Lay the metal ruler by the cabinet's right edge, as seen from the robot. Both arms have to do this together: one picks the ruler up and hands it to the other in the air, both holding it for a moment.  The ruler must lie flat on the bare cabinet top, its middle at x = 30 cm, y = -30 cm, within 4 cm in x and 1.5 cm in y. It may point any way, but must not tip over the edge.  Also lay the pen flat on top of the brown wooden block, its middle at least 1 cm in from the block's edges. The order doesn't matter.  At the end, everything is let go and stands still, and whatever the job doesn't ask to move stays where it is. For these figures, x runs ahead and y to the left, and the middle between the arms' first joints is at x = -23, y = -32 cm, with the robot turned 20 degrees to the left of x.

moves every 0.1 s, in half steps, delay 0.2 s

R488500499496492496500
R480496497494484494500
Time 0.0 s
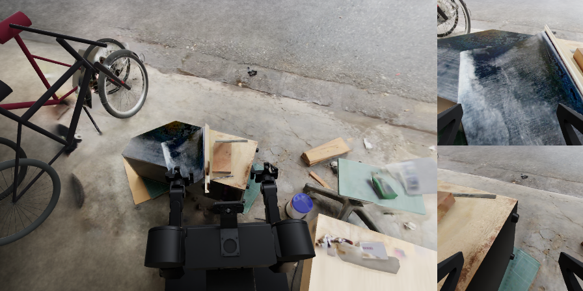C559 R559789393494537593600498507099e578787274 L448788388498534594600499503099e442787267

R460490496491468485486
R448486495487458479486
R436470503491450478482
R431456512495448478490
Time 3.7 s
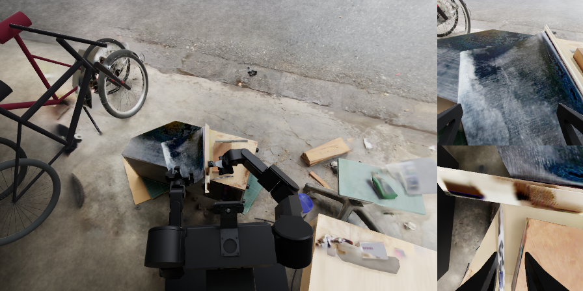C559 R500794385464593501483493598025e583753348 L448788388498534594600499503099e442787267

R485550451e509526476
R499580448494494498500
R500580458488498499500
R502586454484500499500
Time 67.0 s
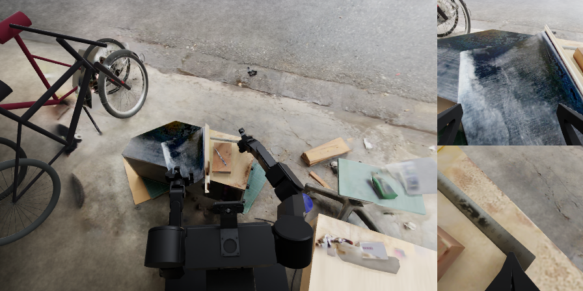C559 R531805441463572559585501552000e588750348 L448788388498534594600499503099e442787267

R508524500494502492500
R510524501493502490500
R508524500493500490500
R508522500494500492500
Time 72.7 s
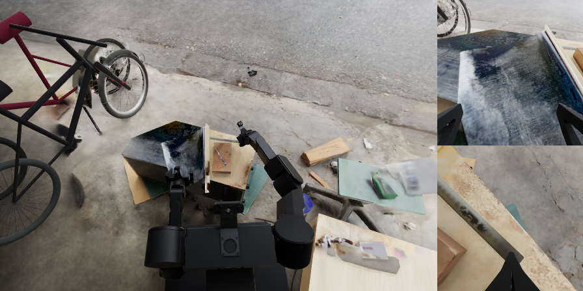C559 R532798443469581550584499554000e586743353 L448788388498534594600499503099e442787267

R498496502
R500496504
R500496502
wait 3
R498512500
R500526498
R500536496
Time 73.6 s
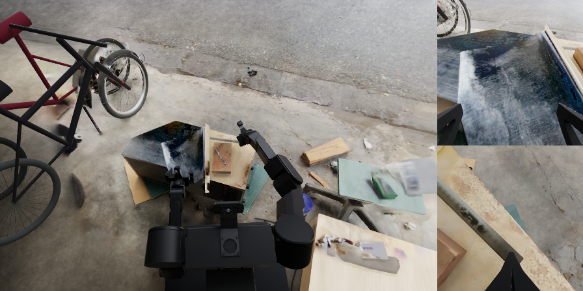C559 R531797444469580551584499554000e585743354 L448788388498534594600499503099e442787267

R506540494
R506540492
R506538492
R505536490
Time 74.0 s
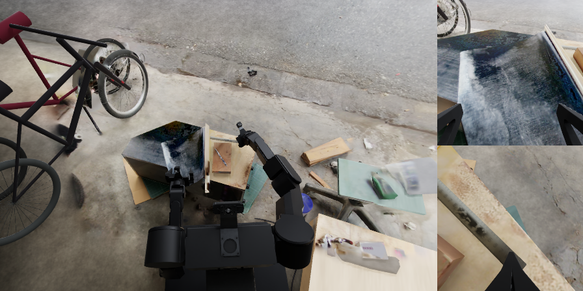C559 R531801444468580551584499554000e583744354 L448788388498534594600499503099e442787267

R505534490
R505532490
R505534490
R505532490
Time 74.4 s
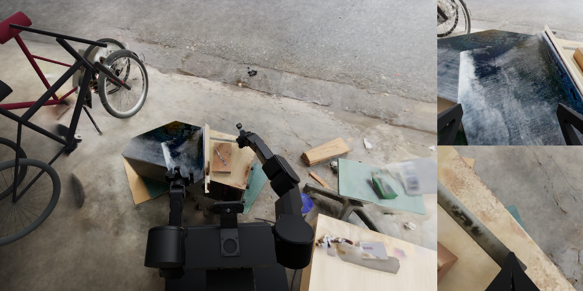C559 R531804444469580551584499554000e582744354 L448788388498534594600499503099e442787267

R505530490
R507528488
R507528488
R507526488
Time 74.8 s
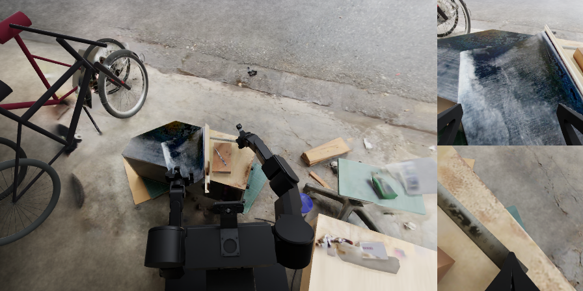C559 R531805445468579552584499554000e581744354 L448788388498534594600499503099e442787267

R507526486
R507526486
R507526486
R507526486
R507526486
R507526486
R507526486
R507526486
R507526486
R507526486
R507524486494502498500
R507522486492500498500
R507520486492500498500
R509518488492500496500
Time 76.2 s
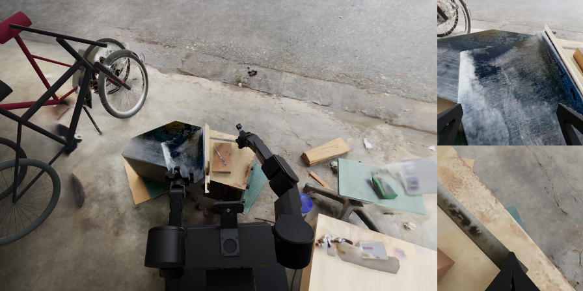C559 R531805445468580551584499554000e581744355 L448788388498534594600499503099e442787267

R509518486490504495500
R509518486490506495500
R509518484488506495500
R509518480488506495500
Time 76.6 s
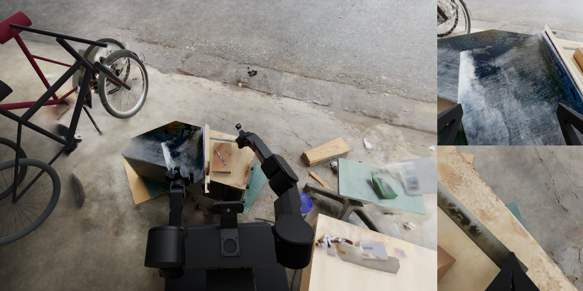C559 R531805444471583548585499553000e580743355 L448788388498534594600499503099e442787267

R511518479486508493500
R511518477484510493500
R509516476484510495500
R509518474484510495500
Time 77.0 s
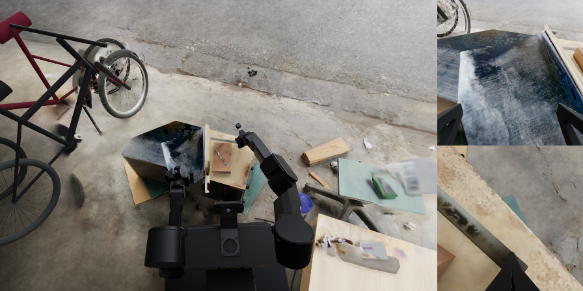C559 R532805442478588543588498548000e579743356 L448788388498534594600499503099e442787267

R509518474484510495500
R509516476486510495500
R509516476486510497500
R509516476486510497500
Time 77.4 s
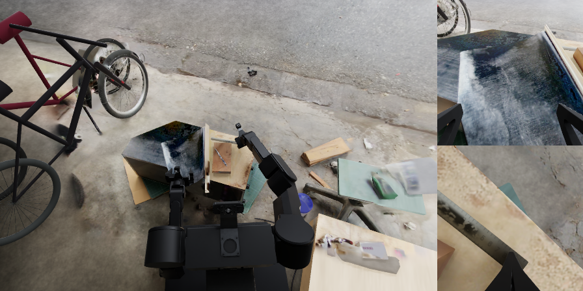C559 R533806440484591538590498543000e578743356 L448788388498534594600499503099e442787267

R509516476486512497500
R509516476486512497500
R509516474486510499500
R509516474486510499500
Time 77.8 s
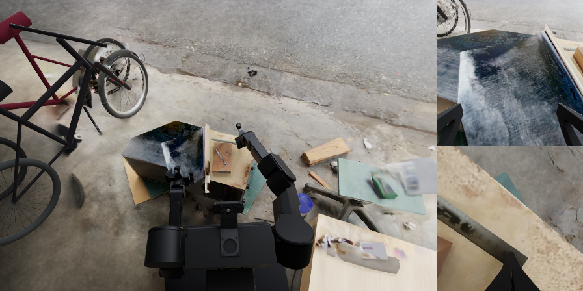C559 R535806437491595531593498536000e577743356 L448788388498534594600499503099e442787267

R509516476486512499500
R507516476488512499500
R509518476486510499500
R509516476486510499500
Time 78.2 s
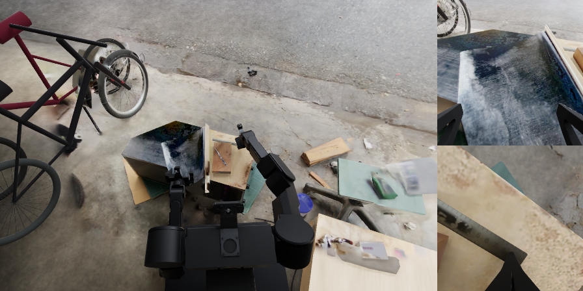C559 R536806435495597525596498529000e577743356 L448788388498534594600499503099e442787267

R509518474486512499500
R509518476488512501500
R509518478490508501500
R509516482492506502500
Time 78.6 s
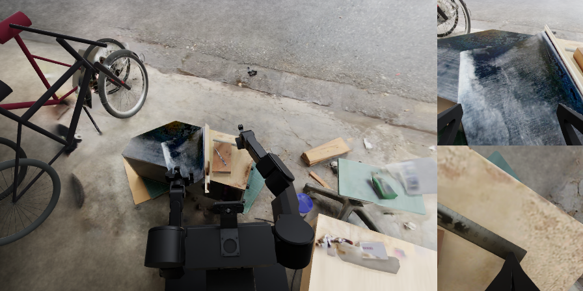C559 R537806433497598520597498524000e576743356 L448788388498534594600499503099e442787267

R507516484494506502500
R505516486494504502500
R505516486
R505516486
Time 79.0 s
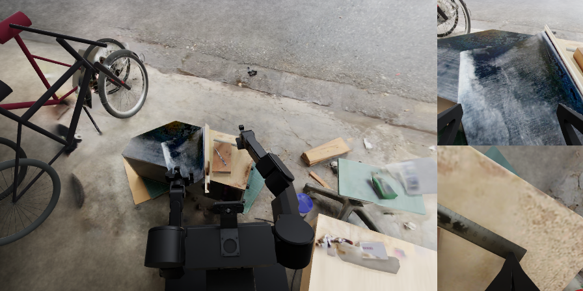C559 R537806432498598518598498522000e576743356 L448788388498534594600499503099e442787267

R505518486
R505516488
R505516490
R505516490
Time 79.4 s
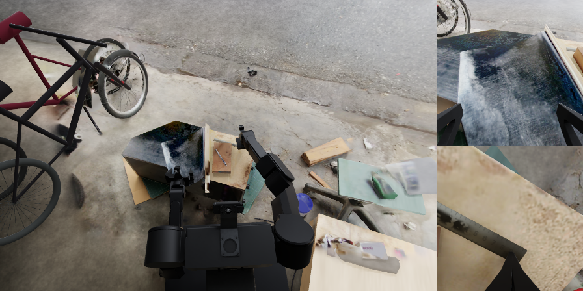C559 R537806432498598517598499521000e576743356 L448788388498534594600499503099e442787267

R505516490
R505514490
R503514490
R501514490
R501514490
R501514490
R503514490
R500512492
R500512492
R500512492
R502512492
R502514492
R502512492
R505514488496504498500
R505514484492508498500
R503514480490508497500
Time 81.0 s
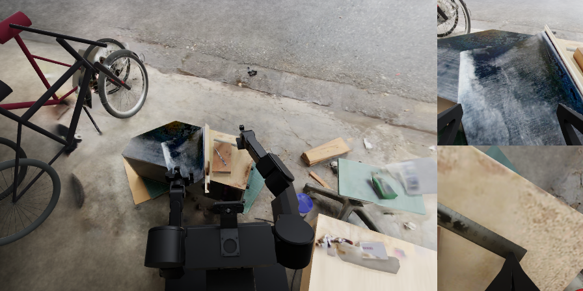C559 R538806431497599517598499519000e576743356 L448788388498534594600499503099e442787267

R505514480490510497500
R503514480490510497500
R501514480490508497500
R499486484492504500514
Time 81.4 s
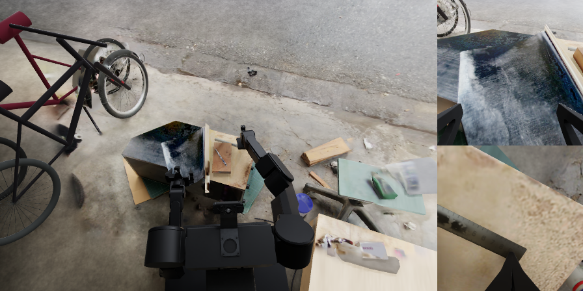C559 R539806430499599513599499513000e576743356 L448788388498534594600499503099e442787267

R499458488494502500508
R494432502502498500508e525470511
R497406518510496501500e533454518
R500410534514494497512
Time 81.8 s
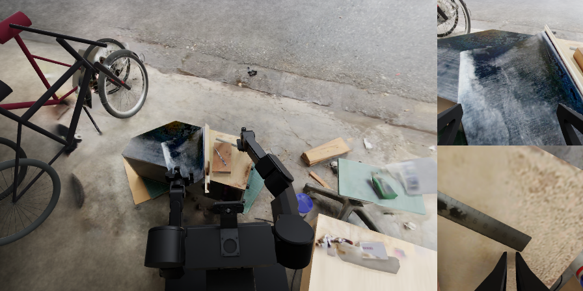C559 R538806423498600502600502508008e577744356 L448788388498534594600499503099e442787267

R489416548518494501511
R487422547518496501506
R487422547516496501500
R489424548516496501500
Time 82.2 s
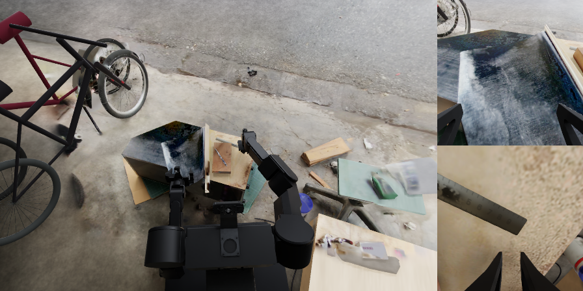C559 R540804421500600501600500508018e580743356 L448788388498534594600499503099e442787267

R491424548516496499500
R488432545520482505500
R488454535522470509500
R501486516516470509506
